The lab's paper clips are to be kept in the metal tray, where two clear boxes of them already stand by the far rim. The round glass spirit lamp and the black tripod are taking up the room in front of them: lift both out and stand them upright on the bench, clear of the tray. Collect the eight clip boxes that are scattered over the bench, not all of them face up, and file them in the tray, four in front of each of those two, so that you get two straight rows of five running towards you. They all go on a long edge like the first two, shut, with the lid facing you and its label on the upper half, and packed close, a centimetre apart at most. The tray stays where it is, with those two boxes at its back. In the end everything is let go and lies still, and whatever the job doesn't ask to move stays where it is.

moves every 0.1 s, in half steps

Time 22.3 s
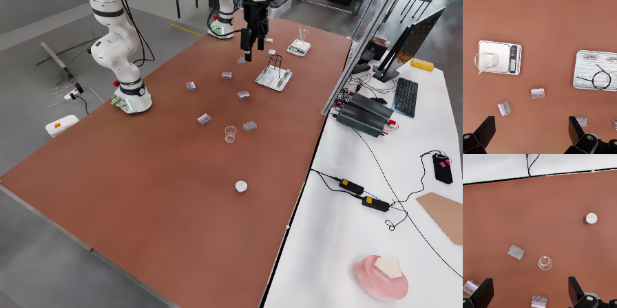C554 R530600430514599491447500415089e411551479 L627594651498600497460496408090e529550711

L497512491504504498460
L494522481509508497460
L483556454511520495460
L475586427509530494460
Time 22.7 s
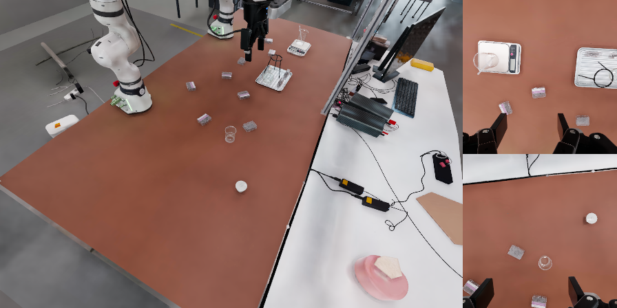C554 R530600430514599491447500415089e411551479 L625598647498600500456499410061e529550710

L468610408507540493470
L466622404506544495480
L465624406505546493490
L466624409503548492500
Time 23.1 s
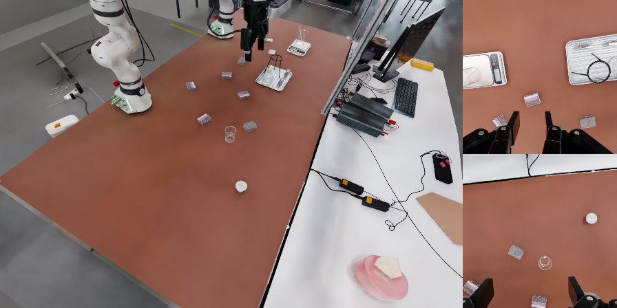C554 R530600430514599491447500415089e411551479 L619615632500600502438502421036e529551707

L467622410500548493500
L467620410500548493500
L468618408497548493500
L468618405496548495500
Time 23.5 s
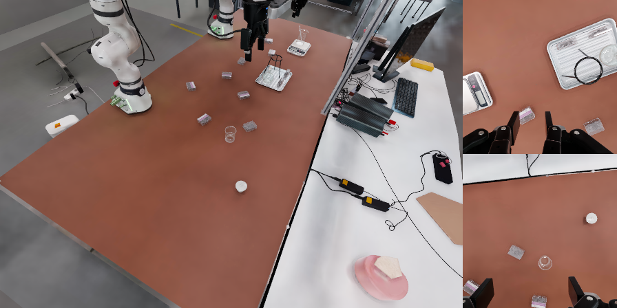C554 R530600430514599491447500415089e411551479 L613634617502600501422502438036e530553703

L468618405495546494500
L467618403493544495500
L468626401491544496500
L467632400489544498500
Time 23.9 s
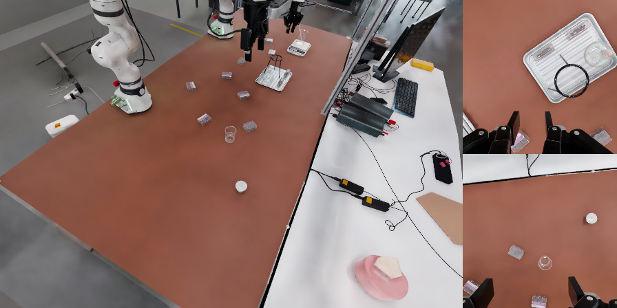C554 R530600430514599491447500415089e411551479 L608649604503600498412501453036e534555698

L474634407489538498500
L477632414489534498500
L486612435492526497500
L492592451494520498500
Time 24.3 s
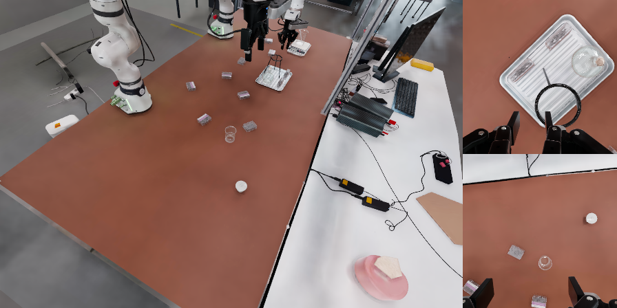C554 R530600430514599491447500415089e411551479 L602672590502600492405499470036e542562690

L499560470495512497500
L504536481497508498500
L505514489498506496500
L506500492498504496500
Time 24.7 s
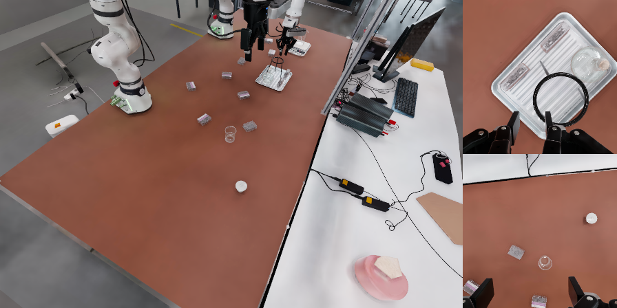C554 R530600430514599491447500415089e411551479 L602679588501600491404499472036e544565688

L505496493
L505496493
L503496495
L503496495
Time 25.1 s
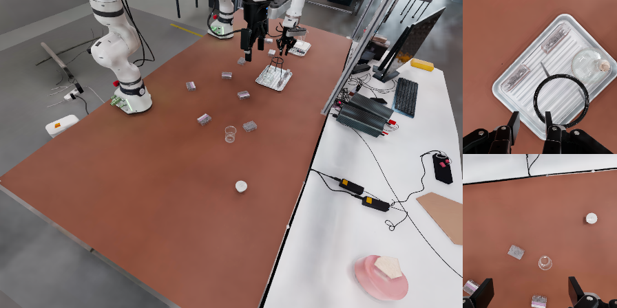C554 R530600430514599491447500415089e411551479 L602678588502600491404499472036e545565688

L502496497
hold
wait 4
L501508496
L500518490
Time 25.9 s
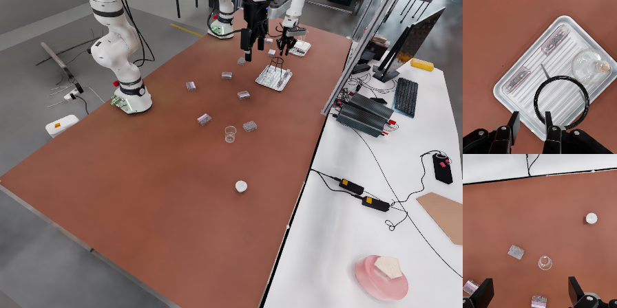C554 R530600430514599491447500415089e411551479 L603678587503600490403500474036e544565688

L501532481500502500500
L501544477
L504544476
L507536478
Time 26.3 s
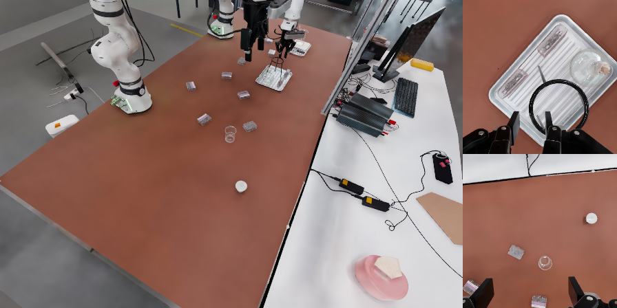C554 R530600430514599491447500415089e411551479 L602682585503600490403500476036e546567686

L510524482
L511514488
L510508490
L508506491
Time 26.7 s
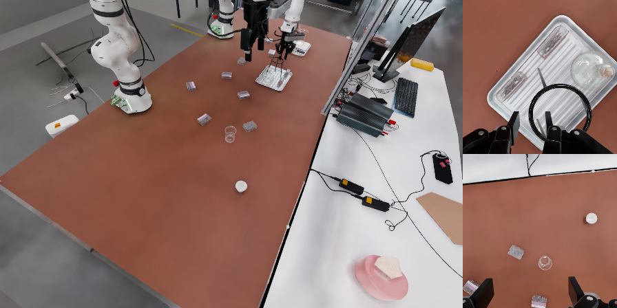C554 R530600430514599491447500415089e411551479 L602684584502599490403500476036e547568685

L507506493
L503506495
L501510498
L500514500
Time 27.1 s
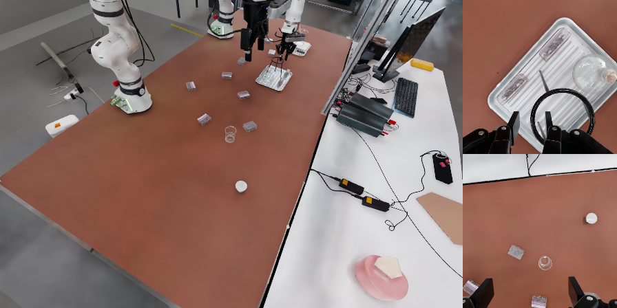C554 R530600430514599491447500415089e411551479 L603685583503599490403500475036e547569684

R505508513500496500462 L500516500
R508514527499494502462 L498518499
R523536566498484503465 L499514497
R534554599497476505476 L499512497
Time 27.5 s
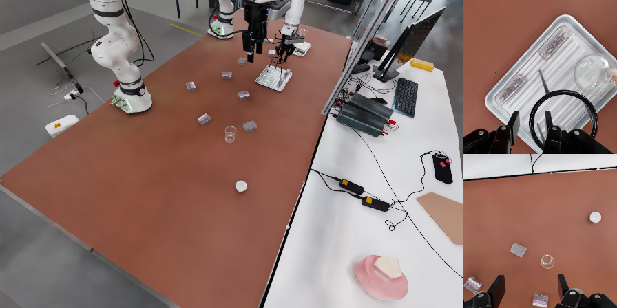C554 R532603435513599492450500414062e411551479 L603688583502600491403500475036e548570683

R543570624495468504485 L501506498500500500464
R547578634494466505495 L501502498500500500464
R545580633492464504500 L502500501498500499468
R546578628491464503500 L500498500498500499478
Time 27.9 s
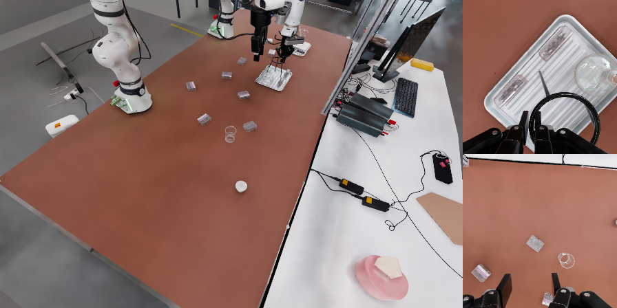C554 R538613455511599494462498407052e413552482 L603689583502600491403500475012e549571683

R545578625491464503500 L499484502500500500488
R546576624492462502500 L499470502500500500491
R548576625493462500500 L498438503500500500492
R549576623493462500500 L495410507500500500492
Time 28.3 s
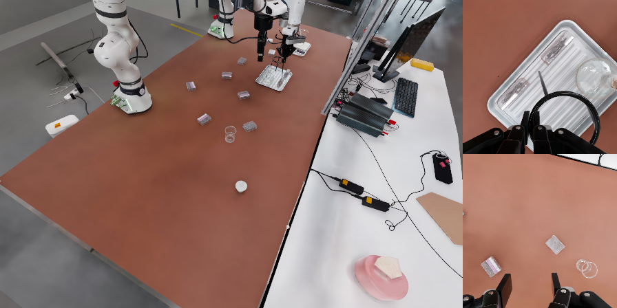C554 R545626479511599493481496402052e418554486 L604686582503599489403501475009e548570683

R551576624494464498500 L490380510
R552576625494464498500 L484360516
R554576627497466498500 L480356518
R556576628498466496500 L479362520503502507492
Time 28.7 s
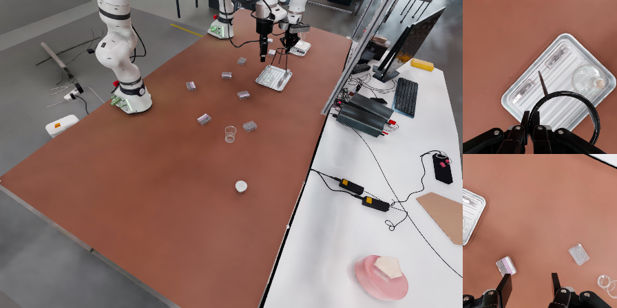C554 R551639500512599494497495400052e425557489 L606668581506599490404503473009e544566686

R560572628499466494500 L494394527503502507492
R564570629500466493500 L509426533503502507492
R566570630501468491500 L550470547502498508492
R569570632503470492500 L589502558502494508492
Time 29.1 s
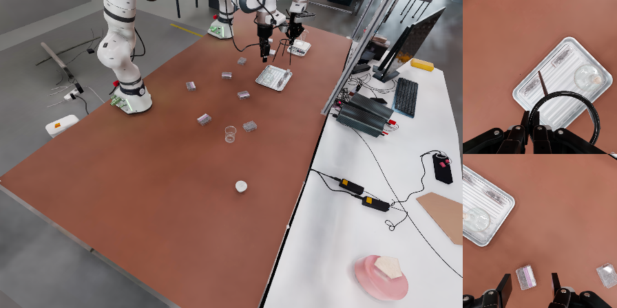C554 R558651521515599498512496401052e433563493 L610658584507599490404504471008e543564688

R569572632504470491500 L619522567500490510492
R573572635505472489500 L636534567500488510492
R574580636506472487500 L642538561499488509492
R577586640506474487500 L641536555498490511492
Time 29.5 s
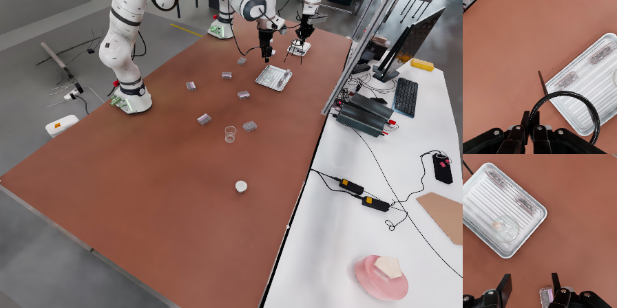C554 R564663541519598503525498403052e442572498 L633663595508599492407504462009e551569689

R576590627506478487500 L640534550498490511492
R575592617506480487500 L641532548498490511492
R568582588505484489500 L643536547497490508492
R562570562504488491500 L644542545497490508492
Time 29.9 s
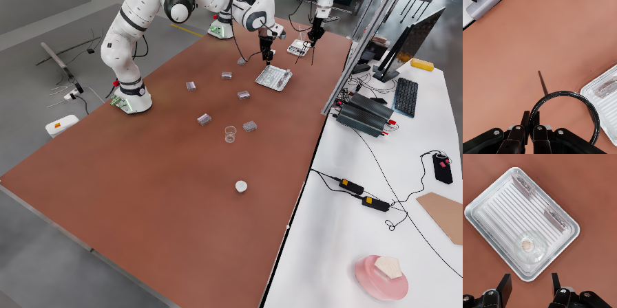C554 R571677558523597509533501405052e450583504 L655669605508599493411504455009e562580688

R551546535503492492500 L631552539496490509492
R542528517500494493500 L620558534496492509492
R533508508499496494500 L590556520494496508492
R525496505499496494500 L564552510494498508492
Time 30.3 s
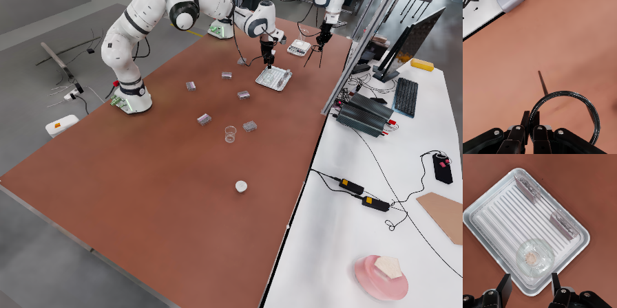C554 R575683561524597510533502406052e454589506 L673678612508600494414504449009e571595686

R521492505499496494500 L533536501495502507492
R517492504498496496500 L512520496495504507492
R515494503498496496500 L502504497495504507492
R514496505498496496500 L495492497495504507492
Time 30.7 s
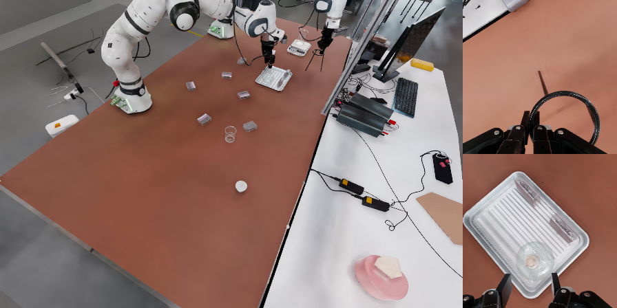C554 R575682561524596510534502406052e454590506 L677684611508599493415503448009e574603684

R512498503 L493488500495506507492
R509500501 L492488502497506508492
R506500499 L489490502497506508492
L489492502497504508492
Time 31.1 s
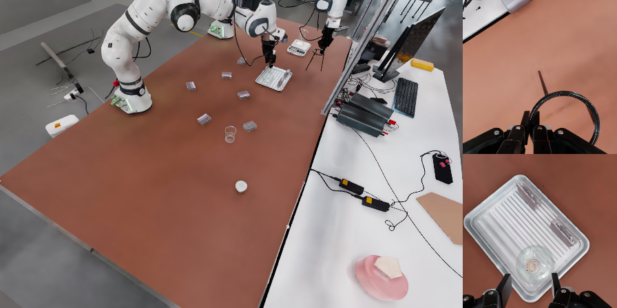C554 R577682562526596510535501406052e454591506 L677683611507599493414502449009e574603684

L492494502497504505492
L494496501
L496498502
L498498503
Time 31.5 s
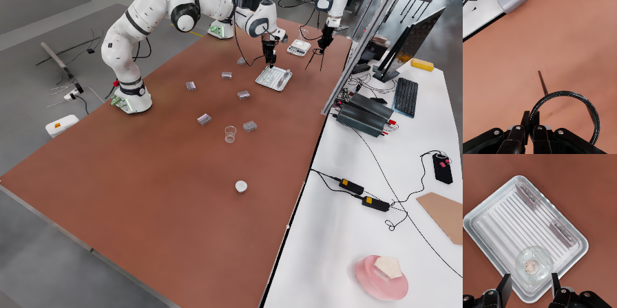C554 R577682562526596510535500406052e454591506 L676682611505599492413501450008e574603684

hold
hold
hold
hold
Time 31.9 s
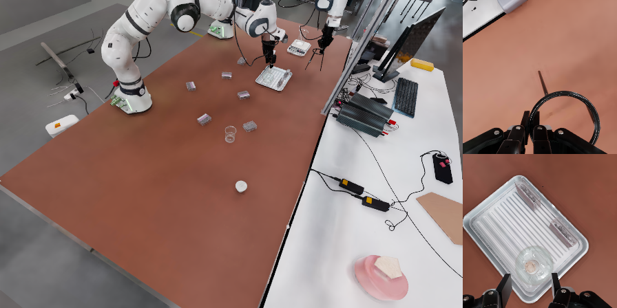C554 R577682562526596510535500406052e454591506 L676682611505599491413500450008e574603685

hold
hold
hold
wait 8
R501510503 L499506502
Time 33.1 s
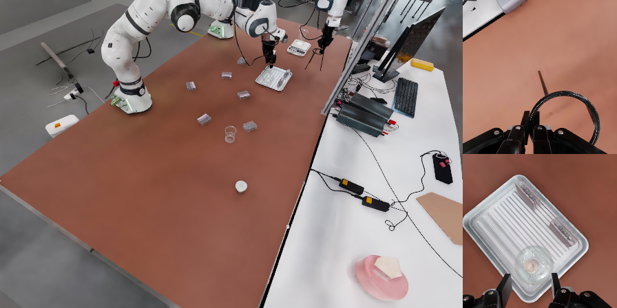C554 R577682562526596510535500406052e454591506 L676682611505599491413500450009e574603685

R504522505 L499512502
R509536508 L499524502
R512548511 L502534501
R515546513 L506536499
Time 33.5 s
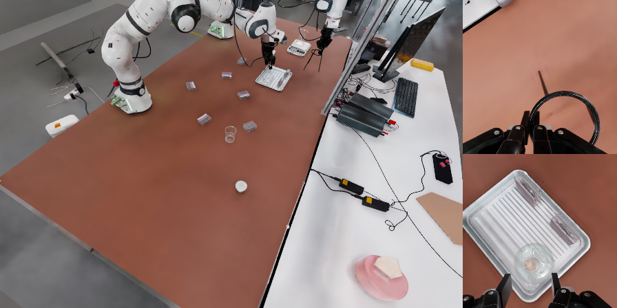C554 R576686562524597509535500406052e455592507 L674685612503600492413499450009e574603685

R520538514 L511536495
R521524512 L515530493
R522514510 L516526491
R520508509 L516520491
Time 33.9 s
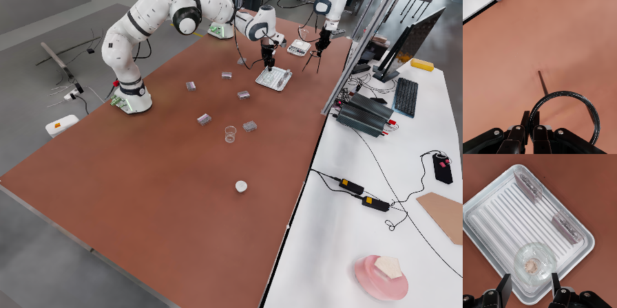C554 R576689562524597509535500406052e456595508 L673688613502600493413498450009e574603685

R522506507 L518516491
R519508508 L518512491
R519510508 L518510491
R517518507 L518510491
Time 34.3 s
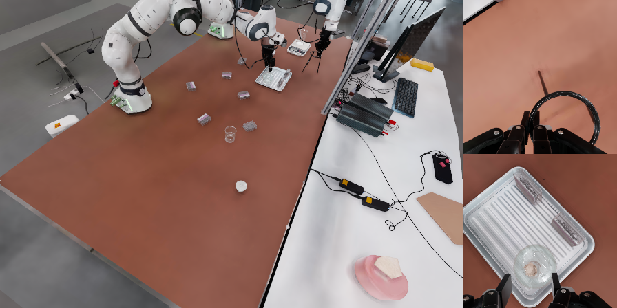C554 R577689562524597509535500406052e456595508 L674688612503600492413499450009e574603685

R517522507 L517512492
R515528506 L512512496499498497528
R515530506 L509508497501498498528
R515528506 L503492502501498498526
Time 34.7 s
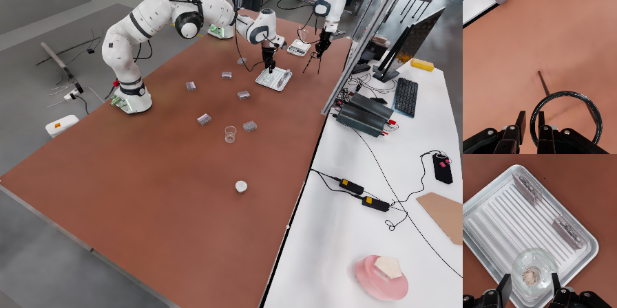C554 R579693563525596510535500406052e457599509 L675690612504600491413499450024e574604685

R515528506 L495478507501498498517
R514520505 L492454509500498500507
R514514505 L485432511
R511508502499498497460 L467418516506504502500
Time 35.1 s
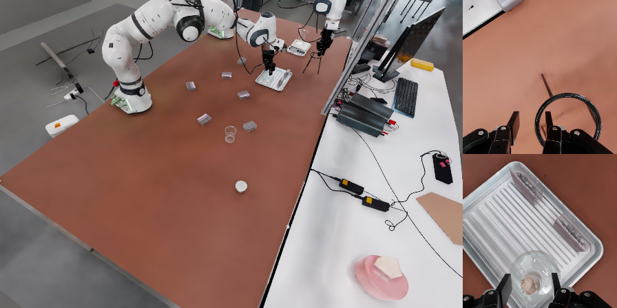C554 R580697564525596510535500406050e458603509 L677685611507599490413501450036e574602685

R509502501499498497460 L446414522512510503500
R506500502499498497460 L400438522525528505500
R504498501501498498461 L363462520537542503500
R503486502501500498469 L326492524543556501540
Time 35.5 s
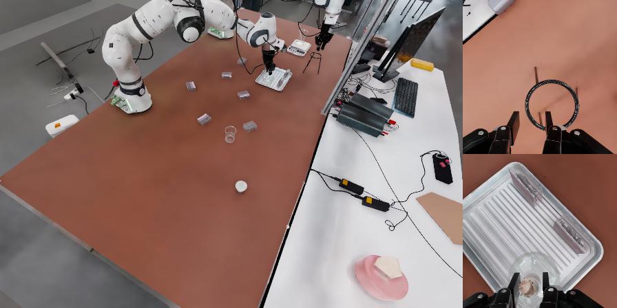C554 R580697564525596509535500406030e459603510 L671677611508600496410505458036e570594685

R503474502501500498469 L300512533547564498540
R503448502501500498469 L293522545545570494540
R500426500 L295524556542574492540
R496408499 L296524564537578492531
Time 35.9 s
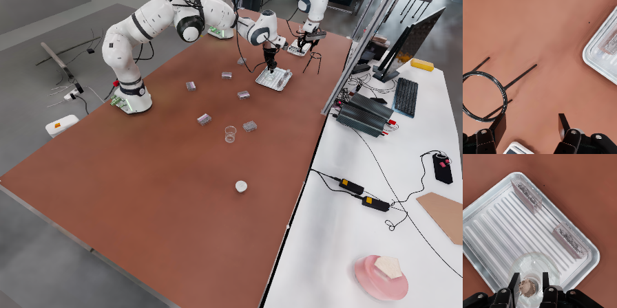C554 R583692564528596510535499406030e458602510 L643682610515598516401515496073e557578684

R488398497 L299522571536580490522
R485410480 L302522570531584490513
R485428465500502507490 L304520570531586490500
R490458418500506507490 L306518568528588490500
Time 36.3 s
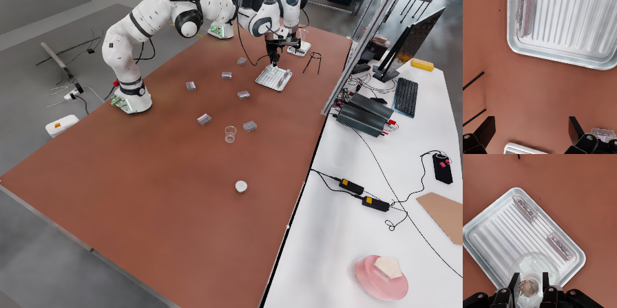C554 R584681562529595508534498406030e457598508 L615689613528593522410518539090e544566687

R495482376502512508490 L310516566527588489500
R499498339502516508490 L313514564524590490500
R498504322504516508490 L319514563524590490500
R497508324505516506490 L323512561524592490500
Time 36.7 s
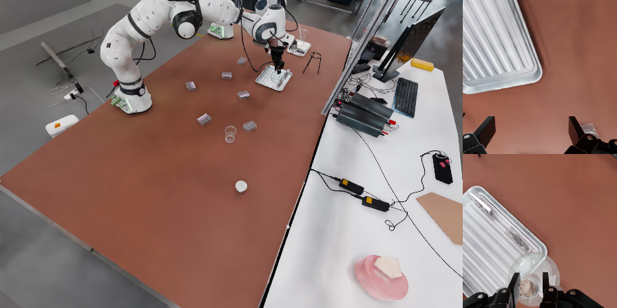C554 R589682539528596505526497403030e458596500 L588695616542589516437516576090e532558691

R495510330507516505490 L328512557522594489500
R491518353505514503490 L330512553520596489500
R488526376505514503490 L334512551520596489500
R485530415505510503490 L337510551518596491500
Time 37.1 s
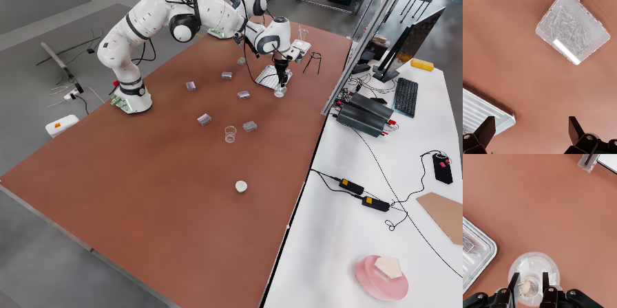C554 R591686514528596502517497401030e458595492 L560701620549587501482509598090e522553694

R483532447506506502490 L340508546517596490500
R485526480506502502490 L359504539514588490500
R484522499508500503490 L379502536511580491500
R485510507508498503490 L416494527508560491500
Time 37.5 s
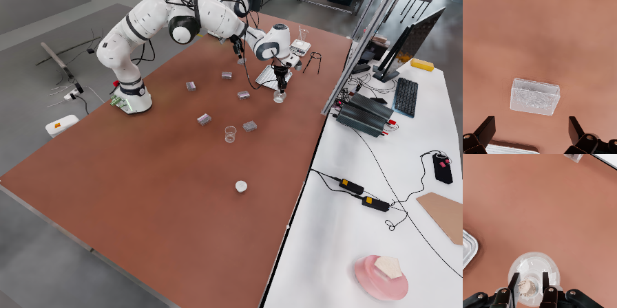C554 R591690508527596501515497401030e459596490 L538705623548587486522503597090e516551696

R488502507507498500490 L446490522506542492500
R490496508507498500490 L478484514503524492500
R488496507507500500490 L496480509502514494500
R488496507506500502490 L507480507501508496500
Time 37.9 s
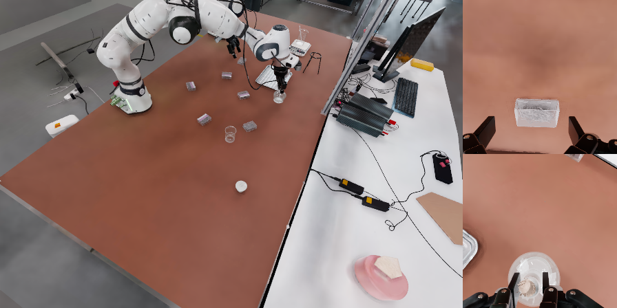C554 R591691509528596502515497401030e459596490 L530706625546587481537501593090e514551696

R488496507506500502490 L510478507499506494500
R488494504 L510478507499506494500
R490494500 L512480508499504494500
R489492498 L510480507
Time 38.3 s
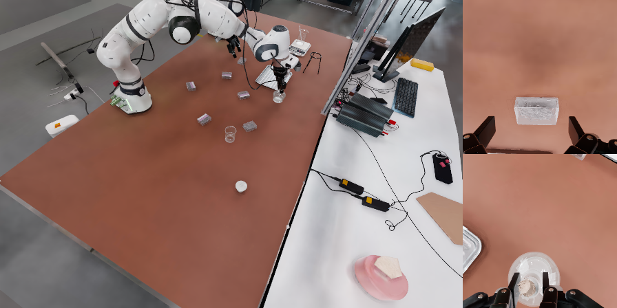C554 R590692510527596504515500401030e459596489 L531705625547586480539500592090e513551698

R492492497 L508484506
R494494498 L505490503
R496496499 L502498504
hold
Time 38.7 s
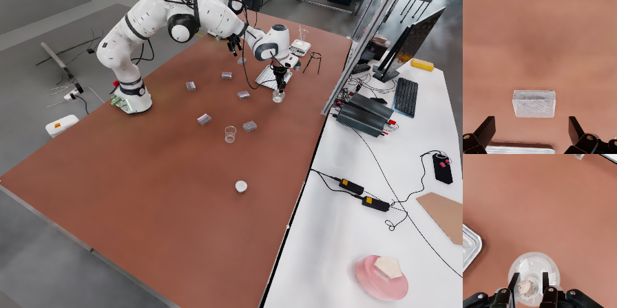C554 R589690509527596504515500401030e458594489 L532703626548585479540500592090e511550700

L497506501
L498506499
L497506498
L497506498
L497506498
L497506498
L497506498
L497506498
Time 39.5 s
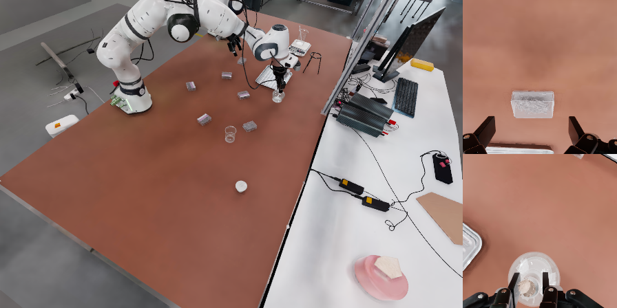C554 R589691509527596504515500401030e458594489 L532703626548585479540500592090e511550700

L498504496
L499502494
L501500496
hold
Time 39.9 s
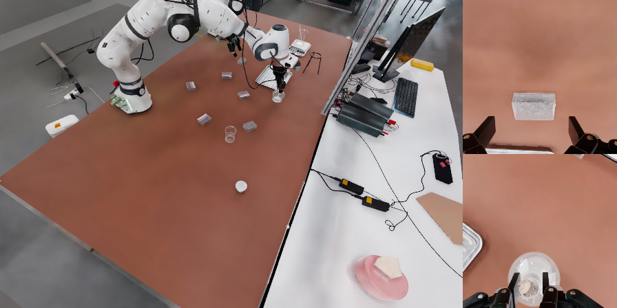C554 R589691509527596504515500401030e458594489 L532704626548585479539500592090e512550699

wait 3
R502508501 L507510497
R502514501 L515522493
R502526501 L524534490501502498500
R503536502 L531546487
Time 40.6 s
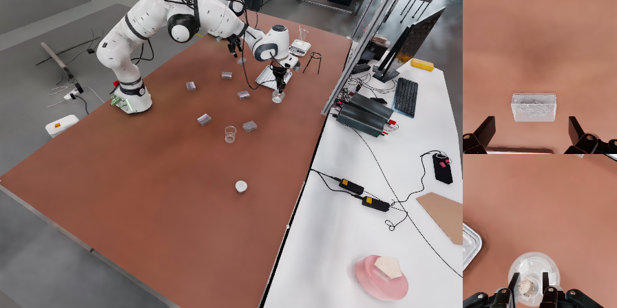C554 R589692509527596504515500401030e458594489 L533706625547586479541499591090e514551697

R503540499 L527542489
R503542499 L521536490
R504532498 L516524491
R504524498 L513512492
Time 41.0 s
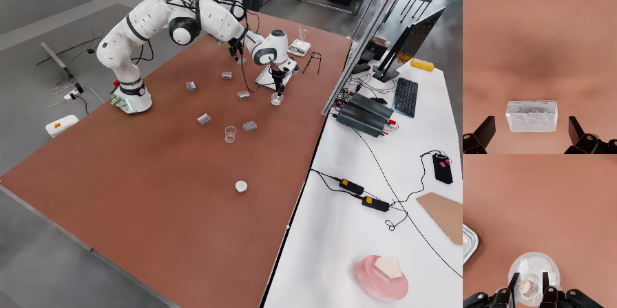C554 R588697510526596505515501401030e459597489 L535711625547586481541498591090e518553692

R505514496 L511504495494498498500
R505508496 L511500495495498497500
R505504496 L511498498495498497500
R505504496 L508498498
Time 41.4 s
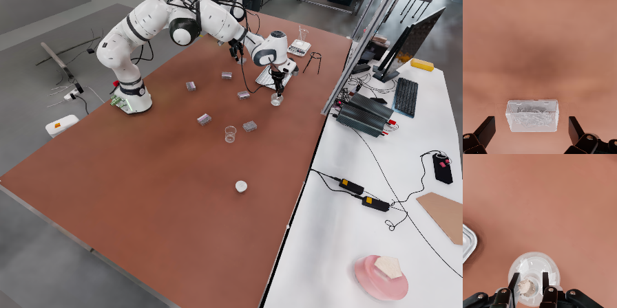C554 R588698510526596505515501401030e459597489 L536711624547586480541499591090e519554691

R505504496 L507504497
R505504496 L505510496
R505504496498500499522 L505516496
R505504496498500499522 L506522495
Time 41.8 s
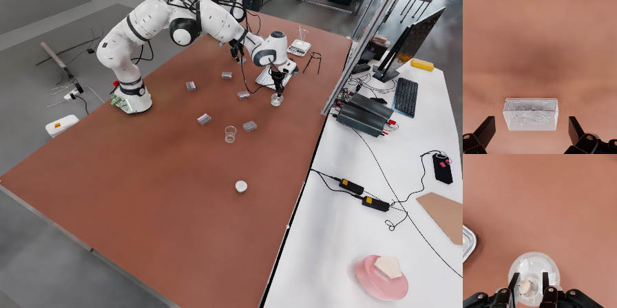C554 R589698510527596505515501401033e459597489 L537712624548585479541500591090e520554690

R495492497498500499522 L506520495
R483480496498500499515 L505518496
R478458497499500502505 L502514497502500501460
R473436496 L501508498500500500460
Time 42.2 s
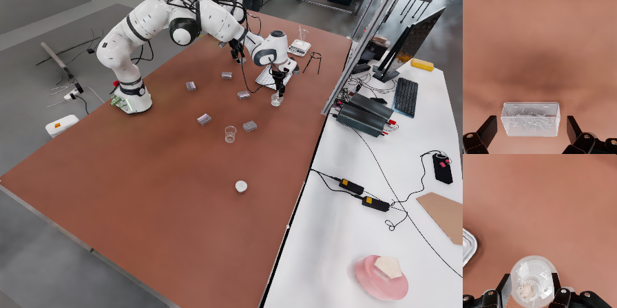C554 R590696509529596505515501401052e459596489 L538714623548585479541500591081e522556688

R459414486495506504500 L501496498500500500460
R444402476492514509500 L500484500500500500460
R422414454482536512500 L501462498503498499460
R408428437474556514500 L502442497506496499460
